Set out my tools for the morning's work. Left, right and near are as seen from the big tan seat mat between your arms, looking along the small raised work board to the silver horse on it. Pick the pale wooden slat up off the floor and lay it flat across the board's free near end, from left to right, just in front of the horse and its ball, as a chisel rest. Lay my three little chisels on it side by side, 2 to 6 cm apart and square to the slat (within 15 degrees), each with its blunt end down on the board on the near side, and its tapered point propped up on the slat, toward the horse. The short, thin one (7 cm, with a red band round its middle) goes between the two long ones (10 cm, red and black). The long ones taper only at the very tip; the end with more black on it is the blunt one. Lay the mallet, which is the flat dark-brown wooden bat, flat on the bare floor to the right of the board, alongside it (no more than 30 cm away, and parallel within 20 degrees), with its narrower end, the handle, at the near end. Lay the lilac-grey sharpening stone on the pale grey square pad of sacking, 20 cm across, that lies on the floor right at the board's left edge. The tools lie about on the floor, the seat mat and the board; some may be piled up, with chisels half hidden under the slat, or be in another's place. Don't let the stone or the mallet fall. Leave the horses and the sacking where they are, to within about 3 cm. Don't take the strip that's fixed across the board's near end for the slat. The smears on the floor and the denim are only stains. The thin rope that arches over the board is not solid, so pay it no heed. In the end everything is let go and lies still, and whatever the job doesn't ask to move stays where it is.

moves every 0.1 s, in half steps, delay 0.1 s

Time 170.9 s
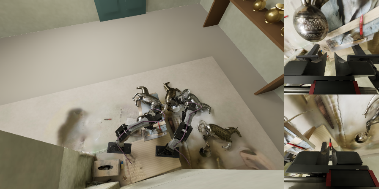C562 R593839350499600507598503480006 L503831334493598517596511474027

R439476487510484497494 L436484501500524494500
R431480485510484499494 L430494503500522496500
R415480479508480499494 L413500503498522498500
R433478485508486499494 L436496503500520496500
R433480485510486499494 L438500503500520496500
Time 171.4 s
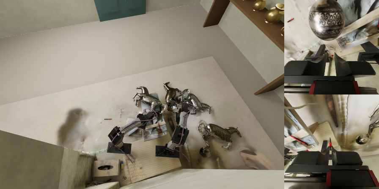C562 R580838348498600508600502493006 L488831335495599516593510466027

R429484481510486499494 L433504507500520496500
R415484477508482501494 L417510508500518498500
R435482483508488501494 L437504505502516498500
R435484483508488501494 L439506507502520498500
R429488479508488501494 L437512513502520496500
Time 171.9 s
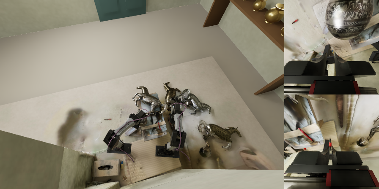C562 R567837345498600509600502503006 L475835337497599515591509460027

R416488476510484501494 L423516514500520498500
R435486481510490501494 L441510510500520498500
R437486479508490501494 L445512514500524498500
R433488479508488501494 L440518520502524496500
R420490476508484501494 L428524521500524498500
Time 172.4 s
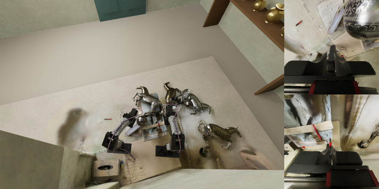C562 R552837342497599510599502516006 L460839341498599514589508456027

R439488479508490501494 L447516512500524498500
R445498482508492501494 L450518518500526498505
R445506482508494501494 L448524524500526496505
R438514477508490503494 L436534527498526498500
R453508480506494502494 L453530516496526500500
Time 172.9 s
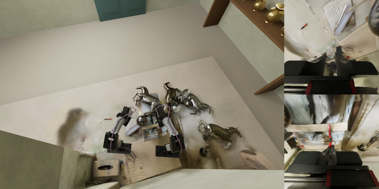C562 R539839340496599513596501527006 L447845347500599515586508449032

R471522484 L456532519496528500500
R483536491 L454536527496528498500
R485550487 L443544532496526498500
R491542483 L458534523496524498500
R495536484 L462530527498526498500
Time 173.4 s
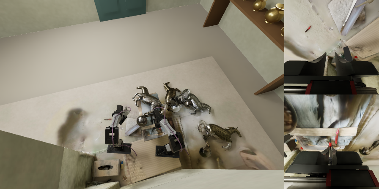C562 R534847339495599514596501527006 L435853352500599512580507440032

R497532488 L459532537498526496500
R497536490 L450538548498526496500
R497528486 L462524547502524496500
R499514486 L462518555508524497500
R499502490 L457522561508526497500
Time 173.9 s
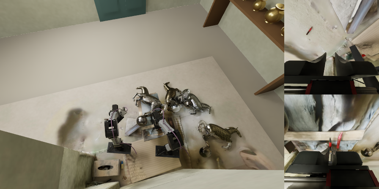C562 R533853339495599514596501527006 L426861357503600508573503432032

R499500492 L447532564506526496500
R499500492 L460524551504522498500
R499500492 L460526551504526498500
R499500490 L458530557506528496500
R499498490 L447540562506530496500
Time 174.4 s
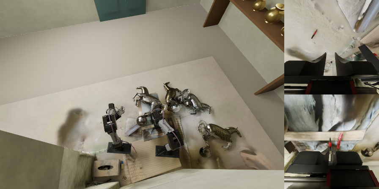C562 R533854339495599514596501527006 L416870365504600507565502424032

R499500490 L460530547504524496500
R499498492 L462532547504528496500
R501498492 L460538553506532496500
R501498490 L452550556506534496500
R499498492 L463538543504528496500
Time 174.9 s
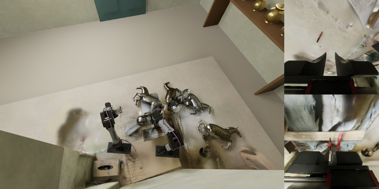C562 R533854339495599514596501527006 L406880371506600504553500415032

R499500492 L465540543504532496500
R501498492 L462544549506534494500
R501498492 L456556551504538494500
R499498492 L467544538504530494500
R499498492 L467544538504532494500
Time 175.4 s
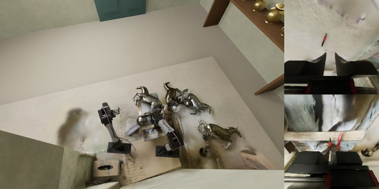C562 R533854339495599514596501527006 L398892376509600501538498407032

R499498492 L467546544506534494500
R499498492 L462550545506536494500
R501498492 L469546532504532494500
R501498492 L482540525504526494500
R500496496 L492534523504520494500
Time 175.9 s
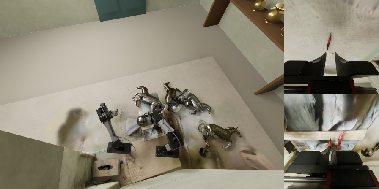C562 R533854338496599514596501527006 L391902381510599501522499402032

R498496498 L498530520504516496500
R498496498 L499526518504512496500
R498494498 L499520516504508496500
R500496498 L496516520504508496500
R500496498 L496516520506506496500
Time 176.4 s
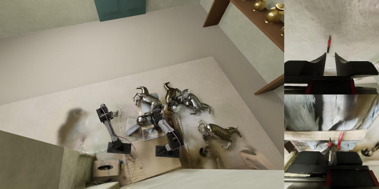C562 R533854338496599513596501527006 L391907381512599499515497401032

R500494498 L496516520506506496500
R500494498 L499518516504506496500
R500494500 L499512516504506496500
R500494500 L499506516504504496500
R500494498 L499502518506502496500
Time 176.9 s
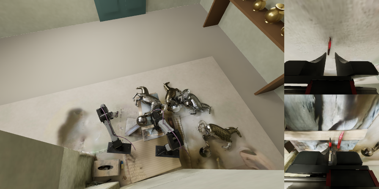C562 R533854338496599513596501527006 L390910381512599499513497401032

R500494500 L499500518506502498500
R500494500 L499500516
R500494500 L501500514
R500494500 L501500512
R500494498 L501502512
R500494500 L501502512
R498494500 L501500512
R498494500 L501500512
R498494500 L501500510
R498494500 L501500512
R498494500 L501502510
R498494502 L501502512
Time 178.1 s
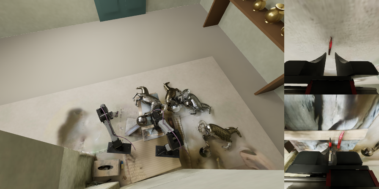C562 R533854338496599513596501527006 L390910382512599500513498401032

R500494502 L501500512
L501500510
L501500510
L501500510
L501500512
L501500510
L501500510
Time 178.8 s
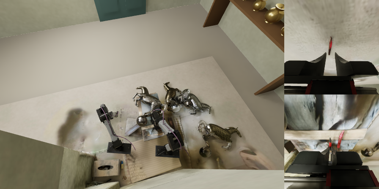C562 R533854338495599514596501527006 L390910382512599500513498401032

L501500510
L501500510
L501500510
L501500510
L499500508
L500502502
hold
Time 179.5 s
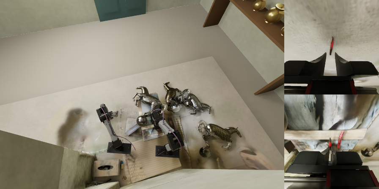C562 R533853338495599514596501527006 L390910383513599501512500401032

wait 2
R494496502 L500520498498502498500
R486494503 L502538498498506498500
R484496505 L502548496
R479500506 L502546494
R483500509 L500528500
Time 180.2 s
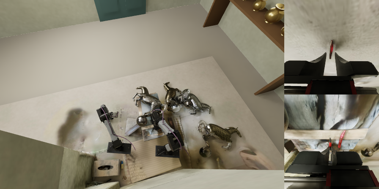C562 R532853337495599514596501528006 L391917382514599499510498400032

R487500511 L498510504
R489500511502500500519 L500508500
R491500511502500500519 L502510496
R491496511500500500515 L502510496
R491494511 L502510494
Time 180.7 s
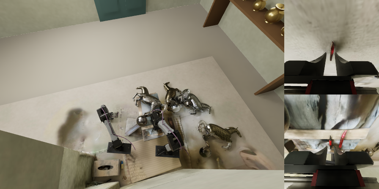C562 R532853337495599514596501528024 L390917383513599501509499400032

R489482511 L502510496
R489472511 L502510496
R489466515 L502510496
R487466519 L502510494500500500468
R487466519506500502500 L502510494500500500468
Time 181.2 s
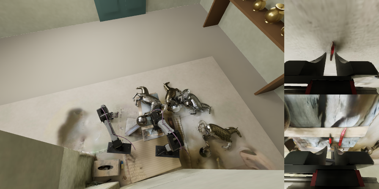C562 R532851336496599512596500528024 L390918384513599501509500400015

R487468519508500503500 L505508490498500500485
R487468517506500502500 L505508490498500500490
R489468515506500502500 L505510490498500500490
R487472517506500502500 L505510490498500500490
R487478517506500502500 L505508490
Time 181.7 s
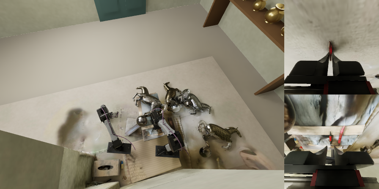C562 R532847337496599512596500528024 L390918384513599501509500400010

R489482515506500502500 L505508490
R489484513 L505510490
R489484513 L505510490
R489486513 L505508490
R489486513 L505508490
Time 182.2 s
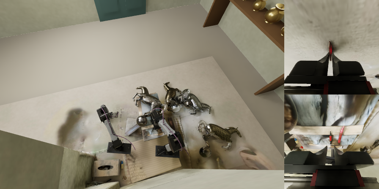C562 R532847337496599513596500528024 L390918384513599501509500400010

R489486513 L505510490
R489486513 L505508490
R489486513 L505508490
R491488511 L505510490
R495494508 L505508490
R498498504 L505510490
L505508490
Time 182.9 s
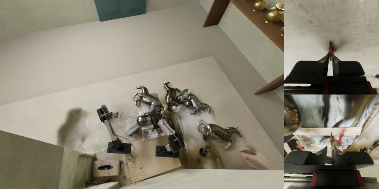C562 R530845339495599515596501528024 L390918384513599501509500400010

L505510490
R510472501 L505476490498492500490
R522446502 L505442490498484500490
R547428512 L522402478498472502490
R567422521508502503500 L532360472502464504490
R573448520508502503500 L533350484507464509490
R567472517506498502500 L533364488509466509490
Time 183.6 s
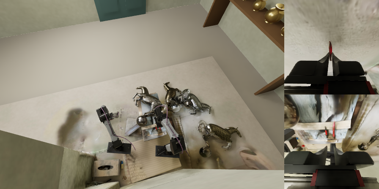C562 R540832340497599516597499523024 L393905377513599501523498403010

R563488511502496502500 L546390479506470506490
R548494506500494504500 L542424477502476504490
R546492507502494504500 L542426477502476504490
R547490510504496506500 L544418473504476506490
R557490510504498504500 L548408470504476506490
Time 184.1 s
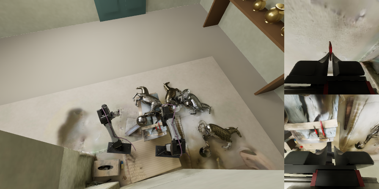C562 R552831341498599517598498520024 L401892371512599502537497407010

R543492509504496504500 L538418481506480506490
R541492509504494504500 L540424479506480506490
R547492510504494506500 L549428462502480506490
R557492510504498506500 L560424454502478506490
R543494509502496506500 L545434467504482506490
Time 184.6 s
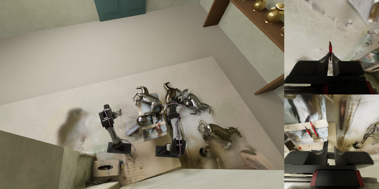C562 R564828343499598520599498516024 L410879366510599505547500412010

R541498509500494506500 L545438465504480506490
R545500509500496506500 L550442456502480506490
R557502510500498506500 L562438445500480506490
R543504509500496506500 L547446459502484506490
R543504511499496508500 L547448459504482506490
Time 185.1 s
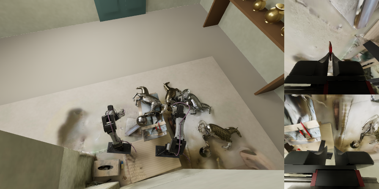C562 R575826345500597522599498513024 L420869359509599507554501416010

R547504512499496508500 L552452452502482506490
R557502512499498508500 L563448443500482506490
R541506509499496508500 L547456457502484506490
R541506511499496508500 L546458455504482506490
R545504511501496508500 L550458448502480506490
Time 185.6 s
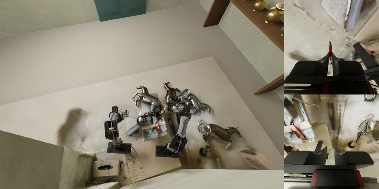C562 R585825347499597523599498511024 L430862353509599508560502420010

R557502514501498508500 L561454438502480506490
R543506509501498508500 L546462455504482506490
R521510508501494508500 L542464453504480506490
R504512504499494508500 L546464445501480508490
R500512506499494508500 L555458440504480506490
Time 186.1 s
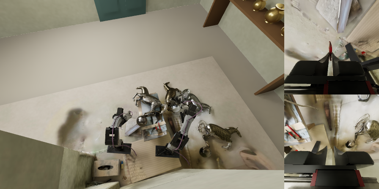C562 R593824348499597524600499510024 L442854344507599508564501423010

R500512506499496508500 L540466455506480506490
R498512504499496508500 L538468455504476506490
R498512502499498508500 L542468447502476506490
R498512502499498508500 L552460444504476506490
R498512502499498508500 L539464463510478505490
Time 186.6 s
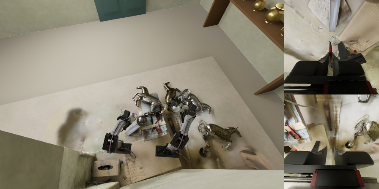C562 R593824348499597524599499510024 L454847334505600506568501427010

R498512502499498508500 L542462471512476503490
R498512502500498506500 L548456470512474503490
R498512502500498506500 L561450469514472503490
R498508502 L548456482514474501490
R500508502 L551460486516468501490
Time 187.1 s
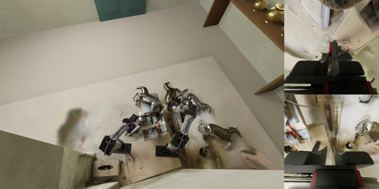C562 R593824348497597524599500511024 L465842326504600506574501433010

R500508500 L559460484516466501490
R500508500 L572460479514464501490
R500506500 L555470488512466501490
R500506500 L557476492512460501490
R500508500 L564478497514458501490
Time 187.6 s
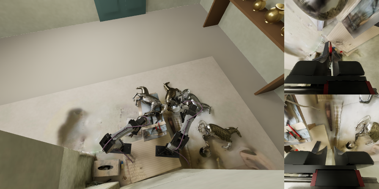C562 R593824348497597524599501511024 L478836321502600509583504444010

R500508500 L579476496514456501490
R500506500 L552480500514464499490
R500506500 L554482506516460499490
R500506500 L562484509516458499490
R500506500 L569486511516458499490
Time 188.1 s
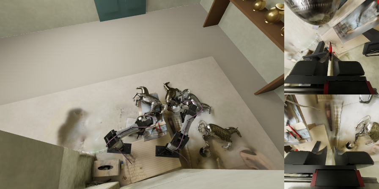C562 R593824348497597524599501511024 L492835320499599511592506461010

R500508500 L571492517516454499490
R500506500 L574494524518452497490
R500506500 L564494523518458497490
R500504500 L562498529518456497490
R500504500 L565502537518454495490
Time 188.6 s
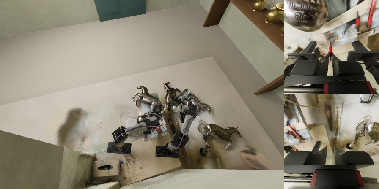C562 R593825348496597524599501511024 L507836324496599514599506485010

R500504500 L556502534518460497490
R500504500 L551506538518458497490
R500504500 L559508545520456496490
L551506542518462497490
L539522537518466497490
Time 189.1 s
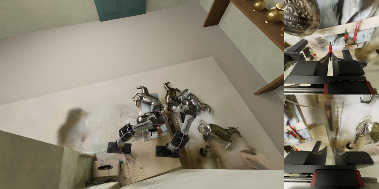C562 R593825348496597524599502511024 L519841330492598517599506510010

L528528530518472497490
L522530526516474497490
L514526521516478499490
L507522517514484501490
L499520512512490503490
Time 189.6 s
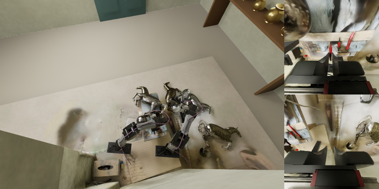C562 R593825348495597524599502511024 L525848334493598520597503524010

L493518508512494503490
L488518505510494505490
L482520503510494507490
L482522501510496507490
L482524501510496507490
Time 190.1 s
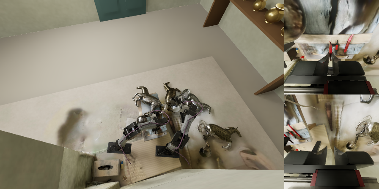C562 R593825348496597524599502511024 L526851335494598521597500526010

L480518500507496509490
L480512500507496509490
L482508501508498507490
L482504501508498507490
L482504501508498507490
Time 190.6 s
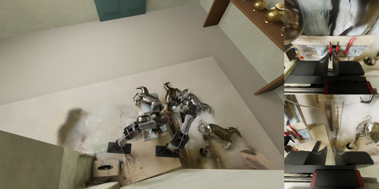C562 R593825348496597524599502511024 L526853335494598521596501526010

L482504501508498507490
L482504501508498507490
L482504501508498507490
L482504501508498507490
L482504501508498507490
L486500501508498505490
L494496502508498503490
L500492500
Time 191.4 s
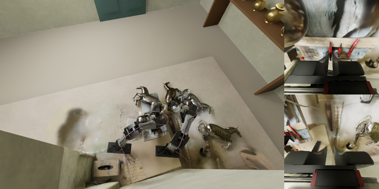C562 R593825349496597524599502511024 L523855335490597522596503527010

L502492500
L502492498
L502492498
L502492498
L502492498
L502492498
L502492498
L502492498
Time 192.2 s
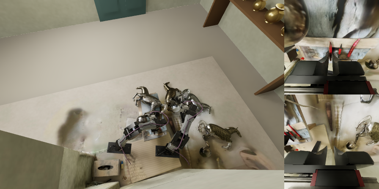C562 R593825348495597524599502511024 L524855335490597524596503528010

L502492498
L500492500
L500492500
L500492500
L500492500
L500492500500500498518
L502492500500500498518
L502492500500500498515
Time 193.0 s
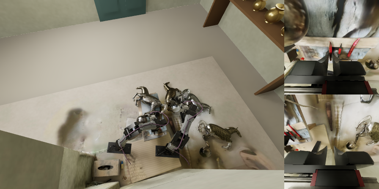C562 R593825348495597524599502511024 L524855335490596524596503528026

L502492500
L502492500
L502492500
L502490500
L502486500
L504472500
L504458502
L506428502502502494500
L512400503505502490500
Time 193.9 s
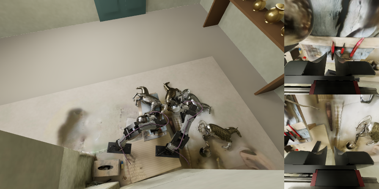C562 R593825348495597524599502511024 L520852334485596522596508528027

L514386499511510489500
L514388495517516487500
L507398490519522491500
L501402488520526496500
L504430498516520497500
